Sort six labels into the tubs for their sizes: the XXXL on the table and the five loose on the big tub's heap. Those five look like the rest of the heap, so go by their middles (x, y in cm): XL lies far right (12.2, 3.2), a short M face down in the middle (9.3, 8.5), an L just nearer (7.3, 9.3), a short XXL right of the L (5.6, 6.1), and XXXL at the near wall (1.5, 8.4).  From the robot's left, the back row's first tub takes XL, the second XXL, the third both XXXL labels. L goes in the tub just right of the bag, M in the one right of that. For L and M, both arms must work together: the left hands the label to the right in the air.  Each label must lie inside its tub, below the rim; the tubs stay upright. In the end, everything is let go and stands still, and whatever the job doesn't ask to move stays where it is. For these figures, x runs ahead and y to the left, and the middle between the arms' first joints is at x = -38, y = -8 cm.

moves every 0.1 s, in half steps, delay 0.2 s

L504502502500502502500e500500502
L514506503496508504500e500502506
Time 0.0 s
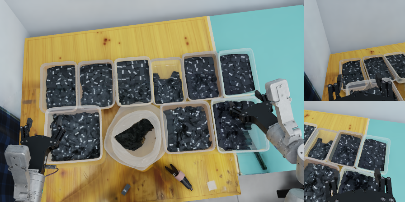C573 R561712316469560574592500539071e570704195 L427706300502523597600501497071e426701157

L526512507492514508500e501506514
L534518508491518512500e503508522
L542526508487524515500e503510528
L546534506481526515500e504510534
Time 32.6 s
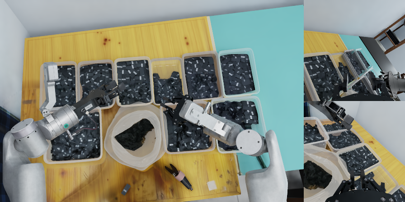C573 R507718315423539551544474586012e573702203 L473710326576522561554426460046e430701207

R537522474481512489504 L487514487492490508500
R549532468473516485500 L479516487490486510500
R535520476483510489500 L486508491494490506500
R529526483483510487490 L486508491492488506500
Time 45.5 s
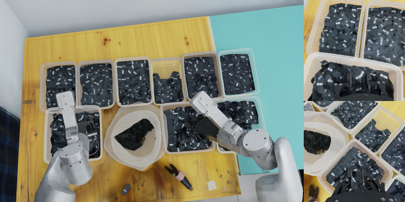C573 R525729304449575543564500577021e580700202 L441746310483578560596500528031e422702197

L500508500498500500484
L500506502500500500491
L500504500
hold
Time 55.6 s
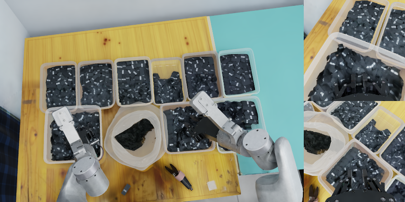C573 R525729304449575543564500577021e580700202 L438747303466573559586499551013e436706189

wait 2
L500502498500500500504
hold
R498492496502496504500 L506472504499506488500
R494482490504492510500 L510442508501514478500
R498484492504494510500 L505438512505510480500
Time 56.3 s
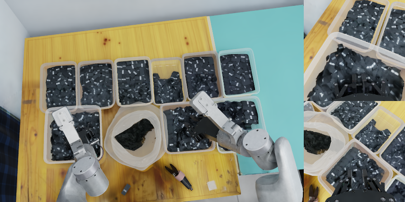C573 R525728304448574542564500577021e580700201 L439747303468574559587498550012e436706188

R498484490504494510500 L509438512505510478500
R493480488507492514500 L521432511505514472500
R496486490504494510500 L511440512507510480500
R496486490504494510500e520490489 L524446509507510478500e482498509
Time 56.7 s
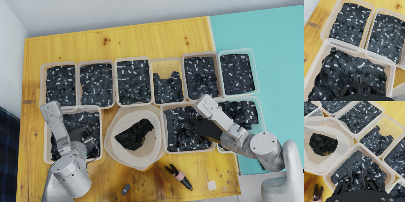C573 R524725302440568542559502581021e580700199 L442737303486578561590483541006e434706188

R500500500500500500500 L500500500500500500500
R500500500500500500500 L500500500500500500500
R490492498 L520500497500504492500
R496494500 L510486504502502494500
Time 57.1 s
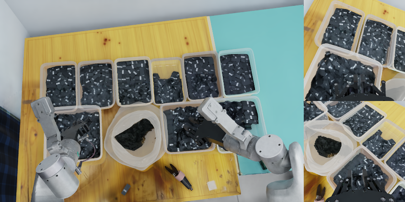C573 R523723301437565542557503582021e583699198 L443731304495577563589475538006e432705189

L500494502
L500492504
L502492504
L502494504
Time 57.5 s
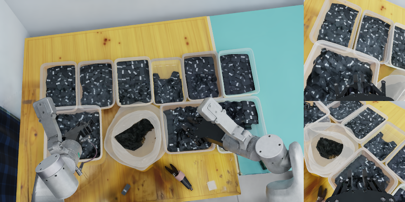C573 R522722301435564542556503583021e582699198 L445732304498578563589473536006e433705189

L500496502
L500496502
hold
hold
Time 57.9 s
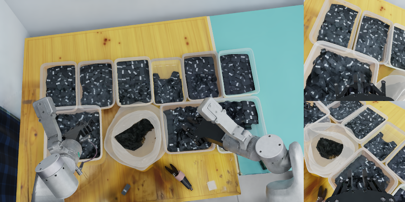C573 R522722301435564542556503582021e582699198 L445731304499578563589472536006e433705189

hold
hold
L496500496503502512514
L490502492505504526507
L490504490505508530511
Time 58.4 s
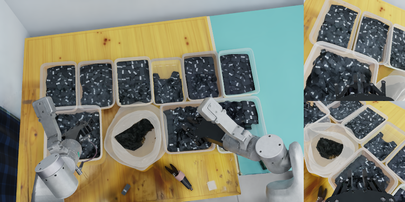C573 R522722301435564542556503582021e582699198 L445730304497577563589473536008e432705189

L491506488505508528506
L490504490507508530513
L491506488505508530509
L496506492503504518506
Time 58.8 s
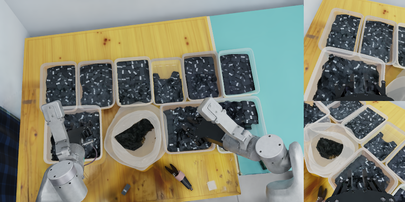C573 R522722301435564542556503582021e582699198 L442730303485572567594490532021e428705187

L500504496
L500504498
L498504498
L498504498
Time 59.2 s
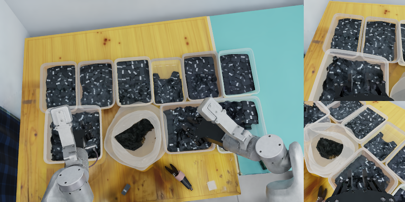C573 R522722301435564542556503582021e582699198 L442731302479569569596499529028e425704186

L498504498
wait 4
L500506500
L500512500498502498500
L502516500
L500516500
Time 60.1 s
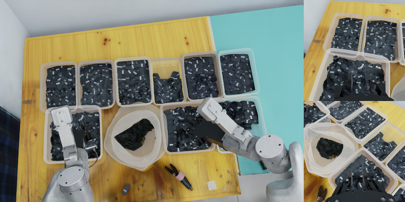C573 R522722301435564542556503582021e582699198 L441732302479569569596500529028e424704186

L500514500498500500500e512504497
L500516500e514504497
L502512500
L500510500498500498500
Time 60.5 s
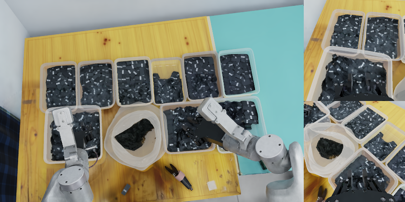C573 R522722301435564542556503582021e582699198 L441735302480570568596500528028e424704185

L502512500
L502514502
L502514502498502500500
L502514500
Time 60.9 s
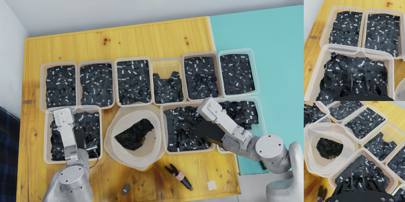C573 R522722301435564542556503582021e582699198 L441737302480571568596500528028e425704185

L500514502
L500510502498500498500
L500510500
L500510502
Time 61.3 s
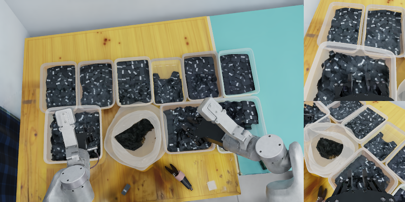C573 R522722301435564542556503582021e582699198 L441741302481572567596500527028e425704185

L502512502
L502514502498502500500
L502514502
L500514502
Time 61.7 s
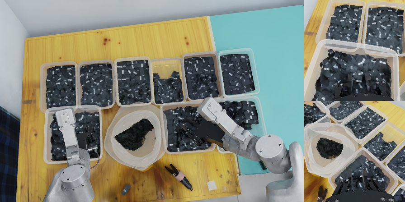C573 R522722301435564542556503582021e582699198 L441743302481573566596500528028e425704185

L500510502498500498500
L500506502
L500504502
L502504502
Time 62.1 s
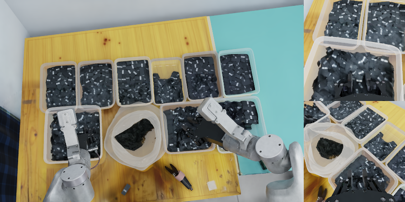C573 R522722301435564542556503582021e582699198 L441746302482574565596500527028e424704185

L502506502
L502508500
L502508500
L500500500
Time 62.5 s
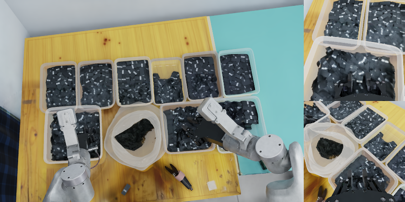C573 R522722301435564542556503582021e582699198 L441747302482574565596500527028e424704186

hold
hold
hold
L500502500500500500491
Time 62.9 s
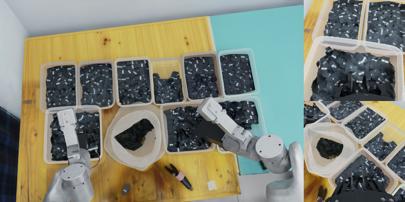C573 R522722301435564542556503582021e582699198 L441747302482573565596500527028e424704186

L500504502500500500491
L500504502500500500482
L500506502500500500486
L500506502500500500492
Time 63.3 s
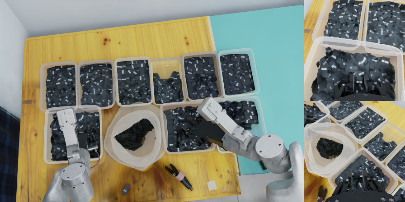C573 R522722301435564542556503582021e582699198 L441747302482573565596500527019e424704186

hold
hold
hold
hold
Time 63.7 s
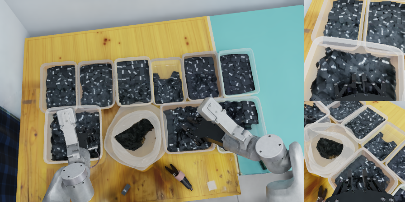C573 R522722301435564542556503582021e582699197 L441747303482573565596500527012e424704186

hold
R498494496502496504507 L500488500
R496486492504494508507 L500476500
R498488492504496508505 L508450504500500496490
R498490492502496508500 L518430507502502494490
R498490492502496508500e520490495 L521418513504502492490
R500494496e524488497 L514444509504500494490
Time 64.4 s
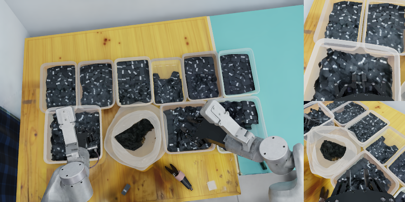C573 R521720300431559541553504584028e582699196 L442742302483575564596499527012e425704187

R502500494502496502500 L522446509504502490490
R496492490502494506500 L534440502501506484490
R500492492502494506500 L530440507503504484490
R500490494504494506500 L540454502501506478490e503498514
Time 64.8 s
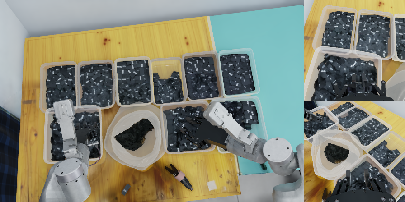C573 R521718299427555540551505586028e585697195 L447731303489575565597493524012e429705189

R500488492504494508500 L558462495501512470490e492498510
R500492494502496506500e520488495 L532470499503508482490
R500494494502496506500e522486497 L536476496501506480490
R500494490502494506500 L558476491499510470504e484498503
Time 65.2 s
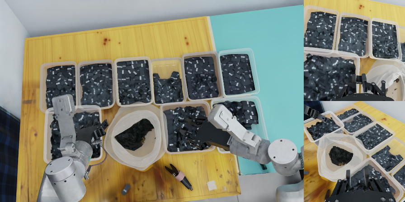C573 R520715297422550538547505588028e585697194 L456723303505576565596477518012e431705191

R500496492 L544480494501508476500e466494506
R500492494502496506500 L536480496501508480490
R496486492504494508500 L560474491501512470490
R498492496502496506500e518488497 L542478494501508478504e476494501
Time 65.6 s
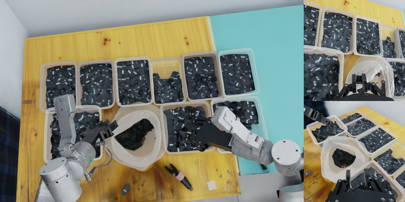C573 R519713296419546537544505590028e588696194 L465720301522574564591461513012e428704192

R498492494502496506500e522486497 L542482492501508478500e468494501
R500494490504494506500 L556476491501512472490
R500496492502496504500 L542482494501508478490
R500492494502496506500 L542482494501508476504
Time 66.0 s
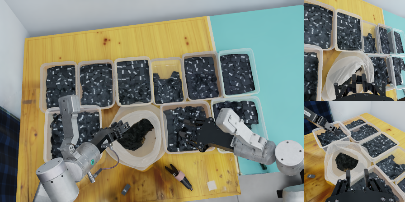C573 R519710295415540535540505592028e590694194 L476716299541568561583445506012e425704192

R498486492504494508500e516490499 L558478491499512468500e492498498
R500492496502496506500e520486499 L542484494499508478490e486496503
R500498492502496504500 L538484494501508480490
R496492490502494508500 L560476489501512470504
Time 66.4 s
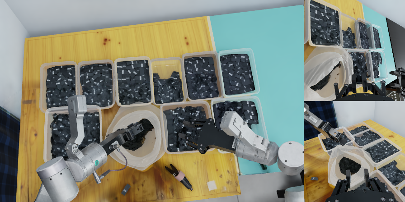C573 R518708294412534533537505593028e591694193 L486712298557559557571430501012e425704191

R498494492502496506500 L544484492499508478500
R500492496502498504500e516488501 L540486492499506480490
R498490494502496506500e520486503 L548480492499508476490e498500502
R498496492502494504500 L548482492499510476504e494498504
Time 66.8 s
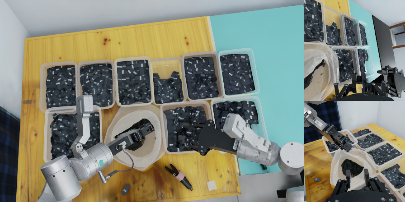C573 R518706292410530531534504594028e592693193 L495709296569549554559419497012e426704191

R498500496 L522490497501506488500
R498496496502498502500 L518492497500504490490
R498494496502498504500e516488503 L522490495499504488490
R498496496e518486503 L526488495499504488504
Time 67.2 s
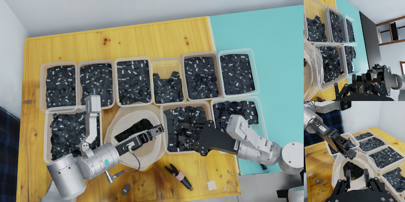C573 R517704291408527529531504595028e595691193 L502707295578539550547412495012e426704192

R502504496500496500500 L522490495500504490500
R500500496 L518492495502504492490e492498504
R498498498 L516492495502504492490e488496505
R498498498500498502500 L512494497500502494504
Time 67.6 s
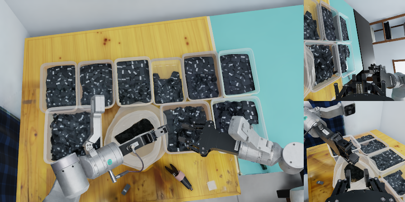C573 R517703291407524528530504595028e596690194 L507705294582533547541409494012e427704192

R498496498e514488503 L512492499500502494500
Re516486503 L514490499502502494490
L510492500
R498502496 L504494500500502498504
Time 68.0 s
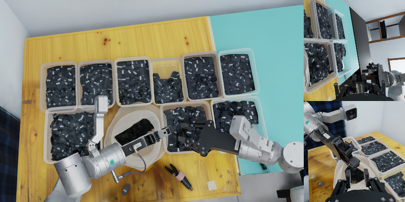C573 R517703291407523527529504596028e597689194 L509705294584530546537407494012e426704192

R498502496 L502494500
L500494502502500500490
L500494502
L500494500500500498504
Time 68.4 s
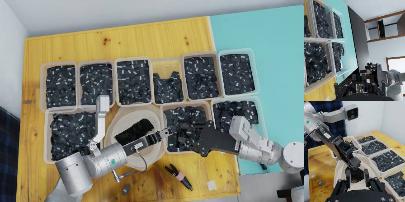C573 R517703290407523527529504596028e598688195 L510704294584529545536407493012e426704193

L502496500
L500498500500500500490
hold
L500500500500500500504
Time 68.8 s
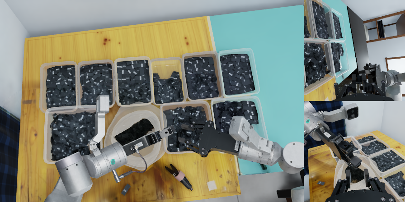C573 R517703290407523527529504596028e598688194 L510704294585528545535407493012e426704193

hold
hold
R492504504 L500500500500500500490
R486506509500498500500
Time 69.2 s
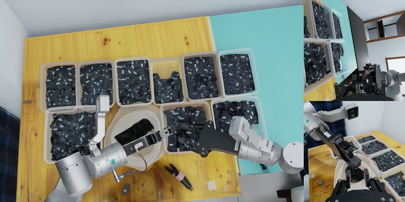C573 R517703290407523527529504596028e598688195 L510704294585528545535407493012e426704193

R486506509 L500500500500500500504
R488502509
R486502507
R486502507 L500500500500500500490
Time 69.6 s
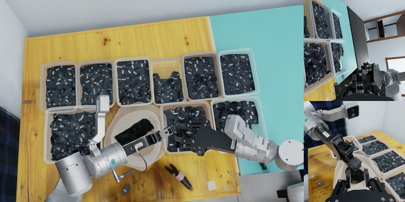C573 R514704291406524526528504596028e598689196 L510704294585528545535407493012e426704193

R488504505e502498510
R494502504e506496508 L500500500500500500504
R496502504
R494500504
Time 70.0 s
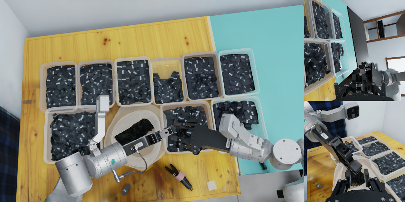C573 R512705292406523526528504596028e597689198 L510704294585528545535407493012e426704193

R496500502500500500481 L500500500500500500490
R498500502500500500481
R500500502500500500488 L500500500500500500504
R500500502500500500494
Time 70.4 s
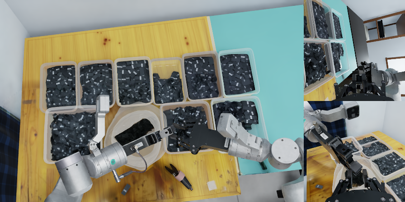C573 R511705292406524526527504596019e597689198 L510704294585528545535407493012e426704193

R500500502500500500494
R502500502500500500494 L500500500500500500490
hold
L500500500500500500504
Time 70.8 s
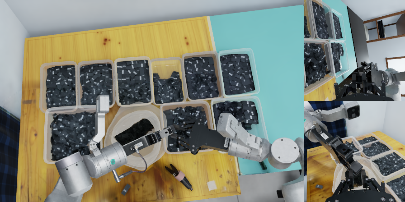C573 R511705292406524526527504596016e597689198 L510704294585528545535407493012e426704193

hold
hold
L500500500500500500516
L500500500500500500516
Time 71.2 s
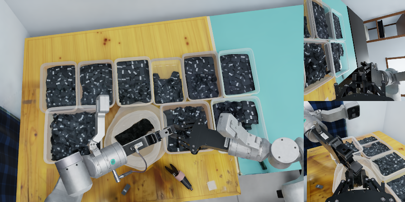C573 R511705292406523525527504596016e597689198 L510704294585528545535407493012e426704193

L500500500500500500512
hold
hold
hold
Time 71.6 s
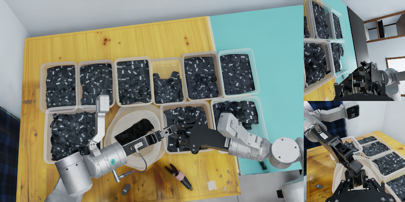C573 R511705292406524526527504596016e597689198 L510704294585528545535407493026e426704193

hold
R520494495
R540490488
R556508499495502488490 L484476507504492502500
R561530515491504474490 L469452513508486504500
R551528518491504476490 L468452511508488504500
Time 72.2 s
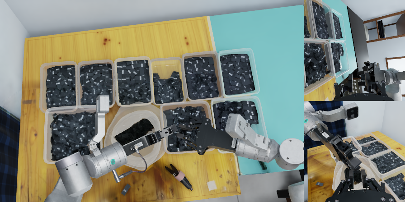C573 R516704292407525526528504596016e600687197 L509703294584529546536407493027e426704192

R551524520491504476490 L469454513508488504500
R557530521489504472490 L463446516510484506500
R549522520493502476490 L469452513508486504500
R549524520493502476490e529460527 L469452513508488504500
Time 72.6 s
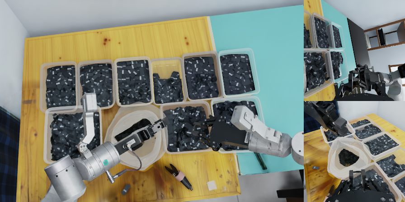C573 R527710295413542526531505595016e605681200 L503693297578528555539408491027e426704192

R557532521489504470490e529456531 L463446516508486504500
R551524520491504474490 L469450513508488504500
R549522520493502476490 L469450513508486504500
R557530519491502472490 L463444516510484504500
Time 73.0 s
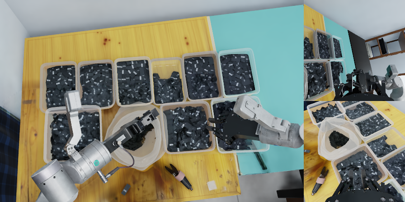C573 R538715299423559525535505594016e610674205 L496684300572527564543410490027e425704192

R551522520493504476490 L471448513510488504500
R549520522491504476490 L469450513510488504500
R557530521489504472490 L463440516510484504500
R547520522493504478490e507470530 L469450513508486504500
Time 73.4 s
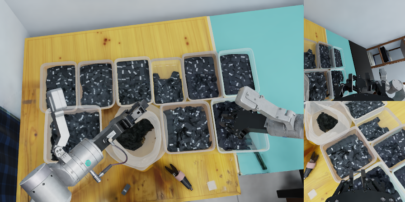C573 R548721303435573523537504593016e612669210 L490675302565525572546412489027e425703194

R539526514493504478490e505472528 L471448513508486504500
R546540510491504470490 L463442516510484506500
R537532510493502476490 L471446513510488504500
R524534505493502478490 L471448513510488504500
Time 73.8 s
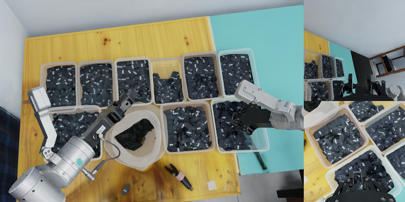C573 R558727306450585519541503591016e613665216 L483665305556523579551414489027e425703198

R524552499489504474490 L463442516510484504500
R516544495491504480490 L469448513508488502500e487488529
R514544495491504478490e491498524 L471448513508488504500e485486531
R522558493489504472490e487500531 L463444516510484506500
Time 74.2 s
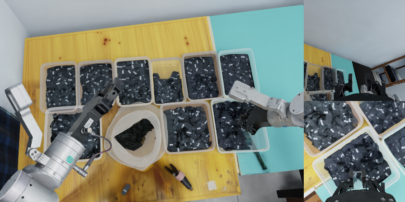C573 R565736306466593515543502590016e611665221 L477655308548519586554416489027e425701203

R516546495493502478490 L472450511510488504500
R502528500498500492490 L470448511508488504500
R500524500 L463442514510484506500
R500522498 L468446511510488504500
